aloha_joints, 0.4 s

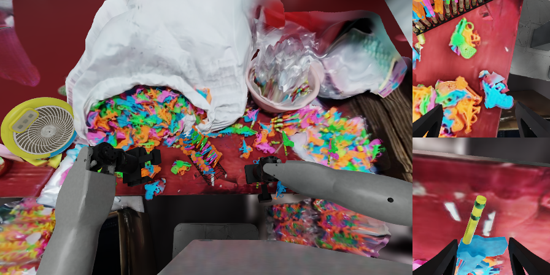R joints -32 -49 83 107 71 23 61, 357 -135 52, 15 1 -99, -11 99 -1, 51. L joints -21 24 5 -118 -45 19 89, 345 262 166, 8 -37 -93, -98 -19 0, 72. Torso joints -195. Base. Head 0 66. Camera 162 61 863, 40 0 -91, 0 -100 0
[-0.367, 0.417, 0.084, -2.060, -0.789, 0.332, 1.553, 0.80, -0.556, -0.851, 1.457, 1.867, 1.240, 0.401, 1.066, 0.57, -0.195, 0.000, 0.000, 0.000, 0.000, 1.149]

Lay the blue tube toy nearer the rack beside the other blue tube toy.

[-0.367, 0.417, 0.084, -2.060, -0.789, 0.332, 1.553, 0.81, -0.514, -0.848, 1.447, 1.806, 1.238, 0.334, 1.040, 0.12, -0.195, 0.000, 0.000, -0.001, 0.000, 1.148]
